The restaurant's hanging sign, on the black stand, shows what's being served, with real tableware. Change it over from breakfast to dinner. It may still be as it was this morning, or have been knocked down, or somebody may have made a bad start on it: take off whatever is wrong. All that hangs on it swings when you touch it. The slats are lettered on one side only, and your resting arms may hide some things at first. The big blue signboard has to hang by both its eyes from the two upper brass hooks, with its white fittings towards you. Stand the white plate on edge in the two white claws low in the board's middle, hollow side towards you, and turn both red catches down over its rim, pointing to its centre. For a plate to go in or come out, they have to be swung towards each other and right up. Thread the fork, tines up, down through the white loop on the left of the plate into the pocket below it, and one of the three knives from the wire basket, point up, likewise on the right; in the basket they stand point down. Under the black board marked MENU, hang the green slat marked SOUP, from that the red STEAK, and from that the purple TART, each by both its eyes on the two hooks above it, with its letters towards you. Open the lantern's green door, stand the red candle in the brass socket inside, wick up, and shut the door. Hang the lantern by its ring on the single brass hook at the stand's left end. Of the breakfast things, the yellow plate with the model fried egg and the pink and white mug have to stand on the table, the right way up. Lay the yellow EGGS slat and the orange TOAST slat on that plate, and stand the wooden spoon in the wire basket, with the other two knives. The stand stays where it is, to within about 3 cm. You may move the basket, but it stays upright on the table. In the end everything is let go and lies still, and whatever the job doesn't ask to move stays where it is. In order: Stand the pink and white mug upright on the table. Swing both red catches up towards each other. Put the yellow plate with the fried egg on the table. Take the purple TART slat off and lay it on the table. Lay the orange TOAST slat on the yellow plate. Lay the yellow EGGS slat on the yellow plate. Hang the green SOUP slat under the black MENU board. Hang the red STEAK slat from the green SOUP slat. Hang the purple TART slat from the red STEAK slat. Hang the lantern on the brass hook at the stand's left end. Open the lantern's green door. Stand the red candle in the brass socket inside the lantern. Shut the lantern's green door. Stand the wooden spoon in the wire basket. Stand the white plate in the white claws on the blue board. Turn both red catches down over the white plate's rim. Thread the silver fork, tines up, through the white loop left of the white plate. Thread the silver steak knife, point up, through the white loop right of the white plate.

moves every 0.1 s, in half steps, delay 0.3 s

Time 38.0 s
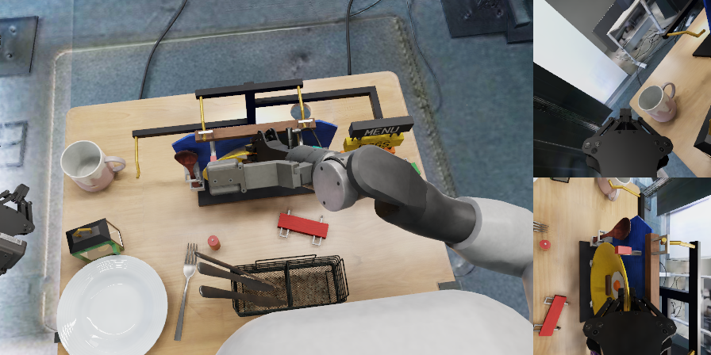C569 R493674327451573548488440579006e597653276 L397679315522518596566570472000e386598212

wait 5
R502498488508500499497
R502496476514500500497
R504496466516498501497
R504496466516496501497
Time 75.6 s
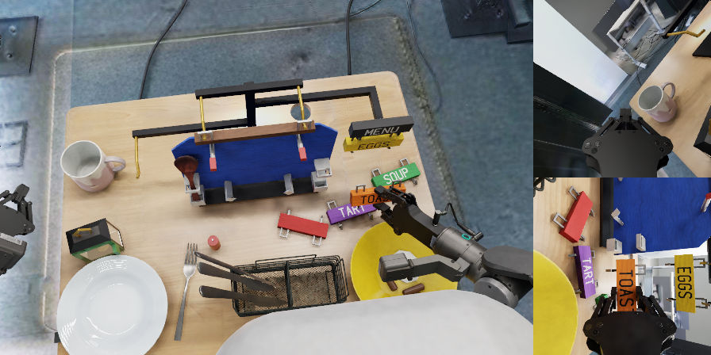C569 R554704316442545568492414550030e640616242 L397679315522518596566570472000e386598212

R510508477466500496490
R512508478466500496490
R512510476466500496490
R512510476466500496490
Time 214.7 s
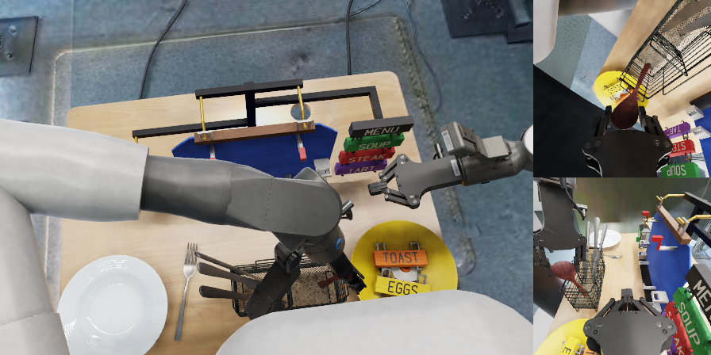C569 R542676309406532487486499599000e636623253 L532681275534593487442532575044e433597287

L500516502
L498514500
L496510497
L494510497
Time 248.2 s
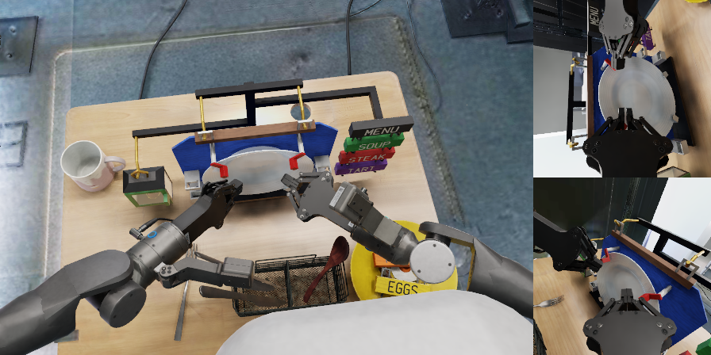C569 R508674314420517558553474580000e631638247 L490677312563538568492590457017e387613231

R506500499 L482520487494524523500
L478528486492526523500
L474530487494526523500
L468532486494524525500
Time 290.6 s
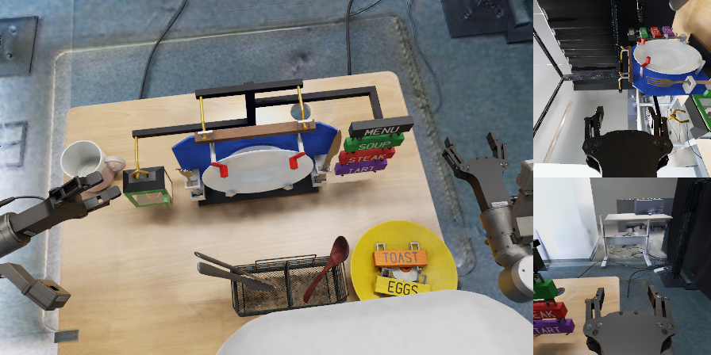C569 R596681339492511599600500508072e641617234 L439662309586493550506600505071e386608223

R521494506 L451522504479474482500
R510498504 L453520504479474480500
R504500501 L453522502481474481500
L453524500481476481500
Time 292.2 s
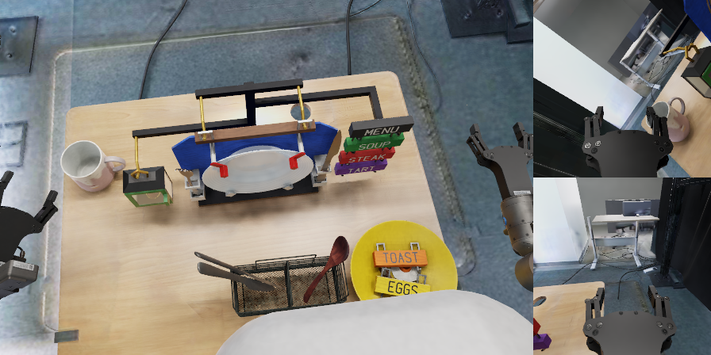C569 R605679342498511599600500502072e642612236 L401676315530495595561578485071e386609217

L492506499497496495500
L490506498497496495500
L490506498497494495500
L492506497497496495500
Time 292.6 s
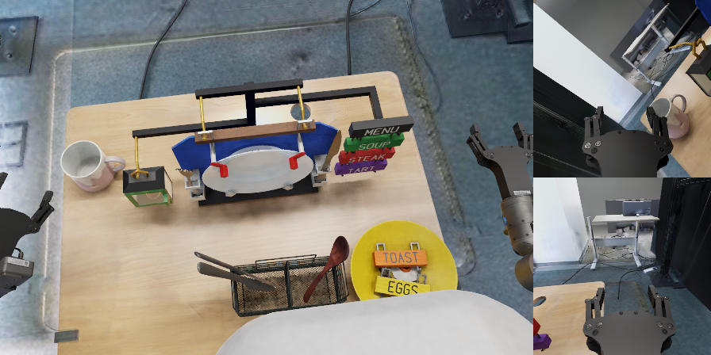C569 R605679342498511599600500502072e642612236 L399677315526495596564576486071e386609218

L499504496
L498504498
L498502498
hold
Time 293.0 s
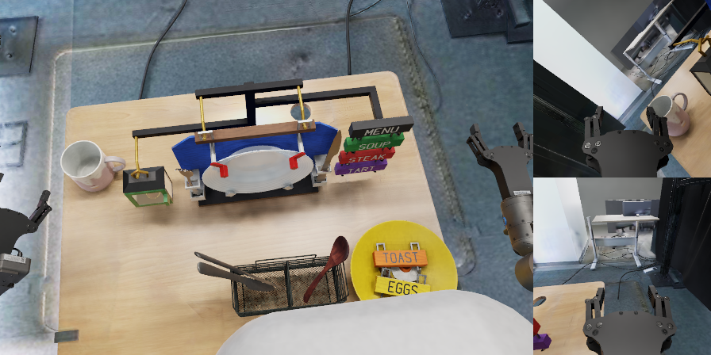C569 R605679342498511599600500502072e642612236 L397678315523496597566574487071e386609217

hold
hold
hold
hold
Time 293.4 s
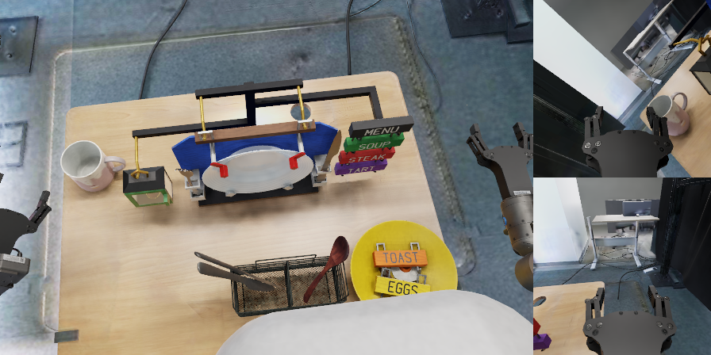C569 R605679342498511599600500502072e642612236 L397678315523496597566574487071e386609217

hold
hold
hold
hold
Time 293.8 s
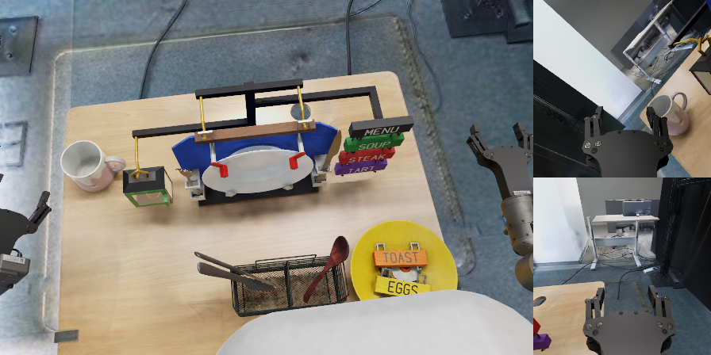C569 R605679342498511599600500502072e642612236 L397678315523497597566573487071e386609217

hold
hold
hold
hold
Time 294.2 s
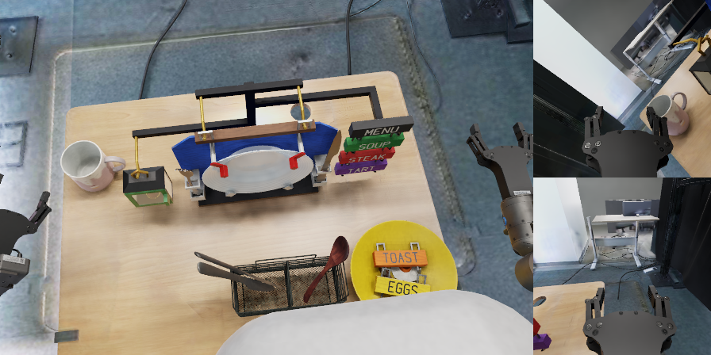C569 R605679342498511599600500502072e642612236 L397678314523497597567573487071e386609217

hold
hold
hold
hold
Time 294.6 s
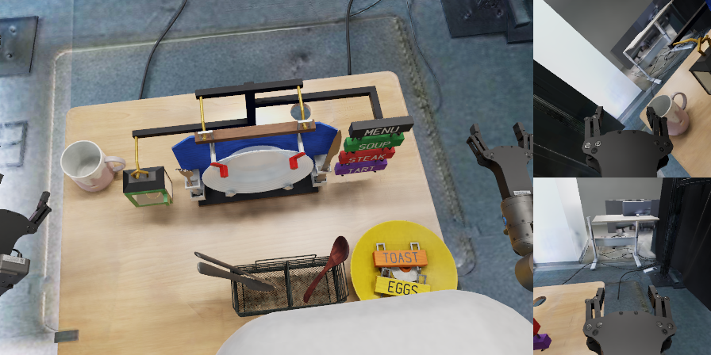C569 R605679342498511599600500502072e642612236 L397678314523497597567573487071e386609217

done
